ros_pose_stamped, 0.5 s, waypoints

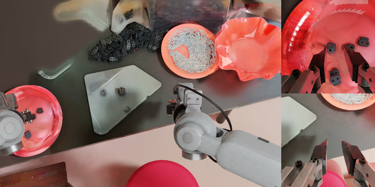R 529 -189 127, 49 -2 -87, -4 -100 0, 26. L 522 290 50, 32 10 -94, 31 -95 1, 25. Camera 147 -53 1376, 31 -2 -95, -5 -100 0
right_pose: {position: {x: 0.5288, y: -0.1888, z: 0.1271}, orientation: {x: 0.967, y: -0.022, z: 0.254, w: 0.006}}
right_gripper: {position: 0.0255}
left_pose: {position: {x: 0.5223, y: 0.2898, z: 0.0504}, orientation: {x: -0.973, y: -0.156, z: -0.171, w: 0.023}}
left_gripper: {position: 0.0252}

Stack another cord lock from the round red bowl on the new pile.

right_pose: {position: {x: 0.5289, y: -0.1887, z: 0.1273}, orientation: {x: 0.967, y: -0.022, z: 0.255, w: 0.007}}
right_gripper: {position: 0.0262}
left_pose: {position: {x: 0.5250, y: 0.2966, z: 0.0326}, orientation: {x: -0.973, y: -0.153, z: -0.170, w: 0.023}}
left_gripper: {position: 0.0258}
